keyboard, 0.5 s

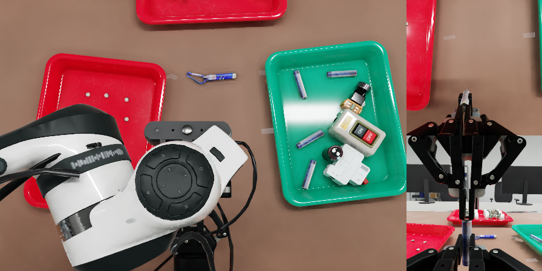R -33 756 0, -1 0 100, 100 0 1, 13. L -33 709 1, 0 100 -1, 100 0 1, 8. Camera 865, -2 99 14, 100 2 0

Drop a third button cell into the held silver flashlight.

R> x13 L> f1 x8
